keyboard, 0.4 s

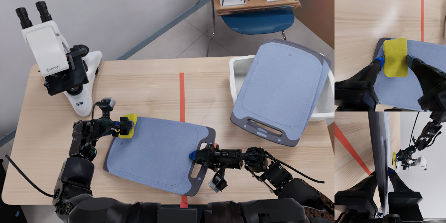R 29 855 216, -90 41 16, -39 -91 16, 7. L -203 922 358, 42 82 39, 91 -40 -15, 51. Camera 994, -5 91 40, 100 6 0

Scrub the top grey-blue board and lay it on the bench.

R> x7 L> a11 r7 s41 x41
